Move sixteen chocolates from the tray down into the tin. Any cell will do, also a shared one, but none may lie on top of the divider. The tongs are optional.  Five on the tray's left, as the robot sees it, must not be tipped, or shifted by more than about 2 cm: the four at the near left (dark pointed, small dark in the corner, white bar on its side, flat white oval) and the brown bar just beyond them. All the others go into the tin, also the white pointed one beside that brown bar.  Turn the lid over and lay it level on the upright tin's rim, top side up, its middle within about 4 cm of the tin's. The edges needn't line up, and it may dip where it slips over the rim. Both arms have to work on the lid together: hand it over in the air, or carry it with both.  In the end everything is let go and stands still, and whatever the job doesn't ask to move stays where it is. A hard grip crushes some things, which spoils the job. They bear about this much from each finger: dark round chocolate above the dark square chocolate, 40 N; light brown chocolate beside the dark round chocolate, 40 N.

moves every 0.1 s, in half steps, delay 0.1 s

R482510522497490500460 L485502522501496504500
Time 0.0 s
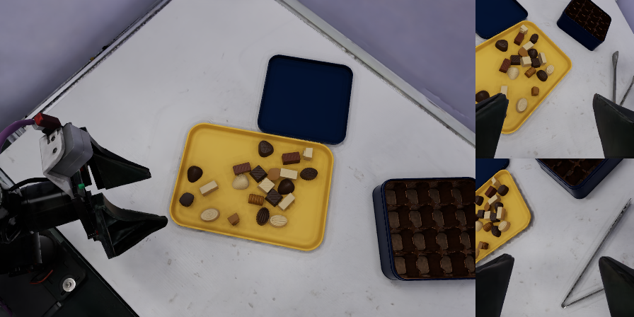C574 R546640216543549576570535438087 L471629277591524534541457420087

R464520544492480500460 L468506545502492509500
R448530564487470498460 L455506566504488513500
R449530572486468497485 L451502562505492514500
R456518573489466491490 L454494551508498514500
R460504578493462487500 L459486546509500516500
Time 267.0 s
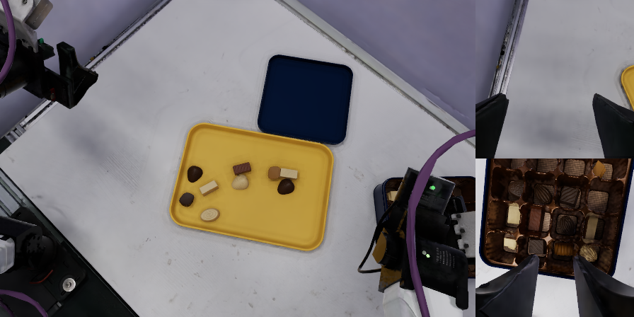C574 R576663266568572514513507401035 L431636334545552573586499448087

R427442530500460500508
R422452534500448500508
R429454535503440500507
R433460537506438500500
R437462544507434499500
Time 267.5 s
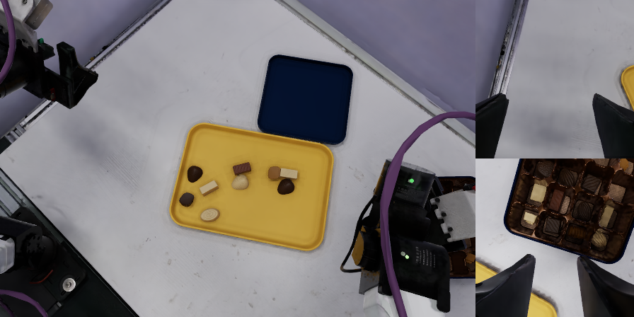C574 R567658270565572525533503406043 L431636334545552573586499448087

R436466551510432499500
R434468553510430499500
R433466551513430499500
R433464551514430498500
R433462551516428499500
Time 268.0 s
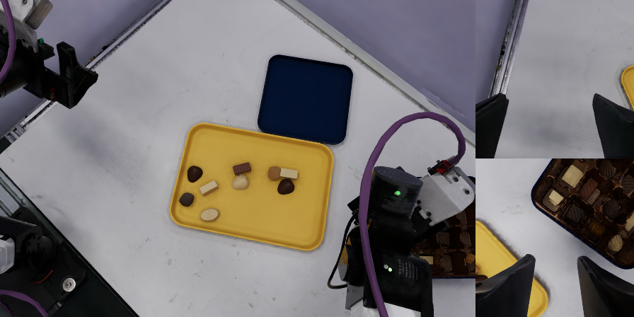C574 R559661274553574542561501421043 L431636334545552573586499448087

R434460553516428499500
R434460553516428499500
R433462548517428498500
R430464545517428498500
R429464544517426498500
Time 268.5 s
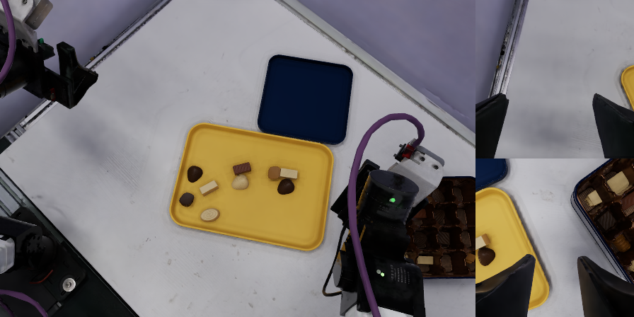C574 R552663278535574557584502446043 L431636334545552573586499448087

R430460545518426499500
R430460545518426499500
R430468543518426499500
R430474543516426499500
R432478544516426499500
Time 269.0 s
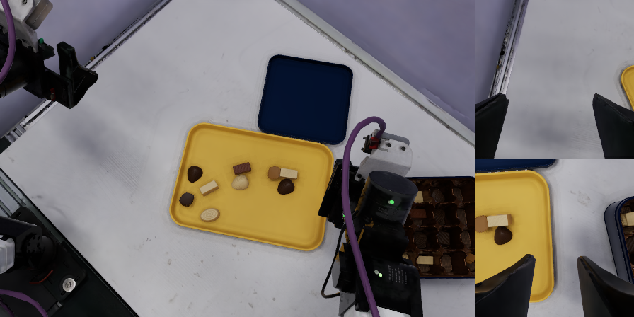C574 R545663282513573567597503477043 L431636334545552573586499448087

R432484544514426501500
R433486545515426502500
R432488541515426502500
R429488535513426502500
R427488532511426503500
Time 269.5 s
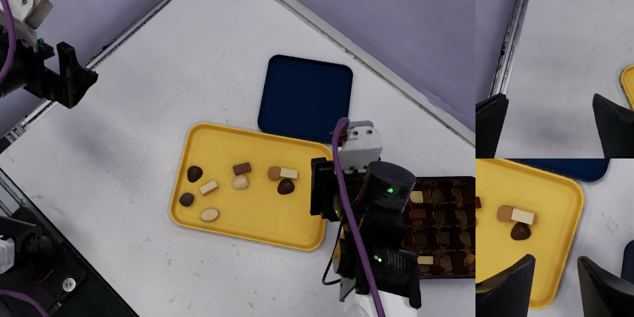C574 R538665288490571569599502512043 L431636334545552573586499448087

R425490531511426503500
R420494528511426506500
R416496524511426506500
R410498523510424507500
R407496523510424507500
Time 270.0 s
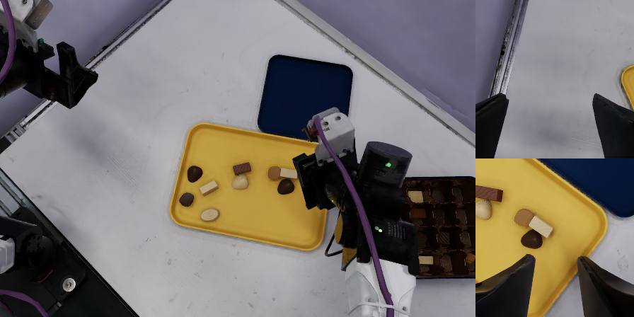C574 R531668294469570564590500544043 L431636334545552573586499448087

R409500519510426510500
R409506511509430513500
R416512504508442514500
R422514501509452516500
R435502497508464514500
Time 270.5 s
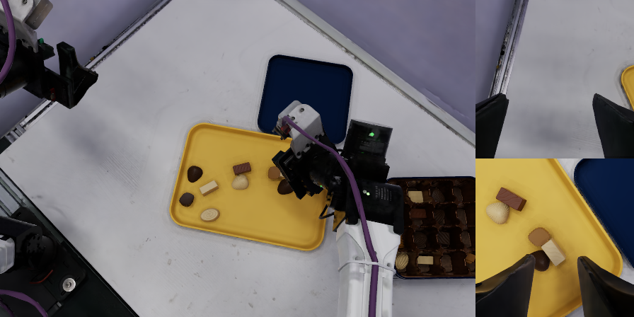C574 R523673299450569552571499570043 L431636334545552573586499448087

R443496501507472513500
R450492505507480510500
R454488507507482510500
R457494504505484512500
R460498504507486510500
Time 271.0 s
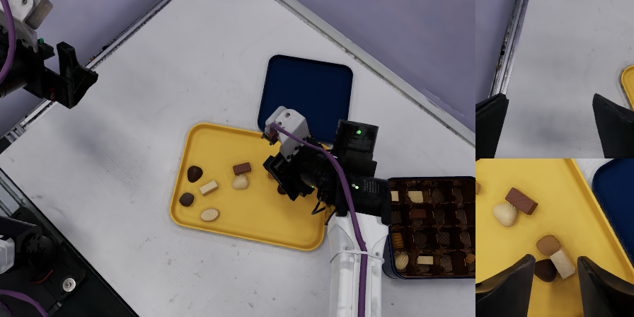C574 R519677299446569547566500575043 L431636334545552573586499448087

R463498504507486510500
R464498506507486510500
R464500506507486510500
R466504504507488510500
R466506504507488510500
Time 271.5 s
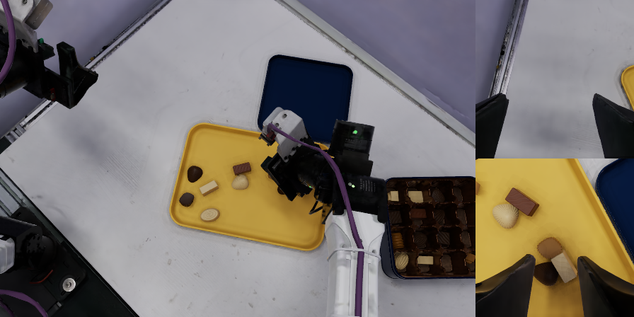C574 R518678299446570547565500576043 L431636334545552573586499448087

R466502504507488510500
R466494504507488510500
R467490506507488510500
R467490503507488510500
R467490503507488510500
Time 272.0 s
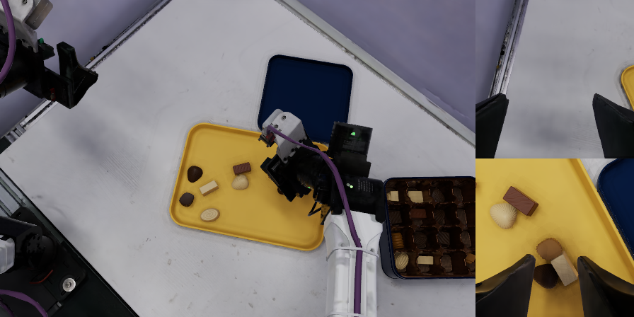C574 R518680299446570547565500576043 L431636334545552573586499448087

R467490503507488510500
R467490503507488510500
R467492503507488510500
R469492502505488512500
R473492500504490510500
R480492499502492509500
R483492499504494507500
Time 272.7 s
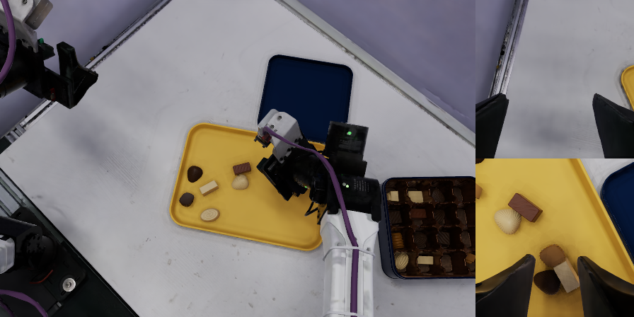C574 R516680299444568547563500577043 L431636334545552573586499448087

R484494501504494507500
R484494501502494509500
R484488501504494507500
R484488501504494507500
R484488501504494507500
R484488501504494507500
R484488501504494507500
R484488501503494506500
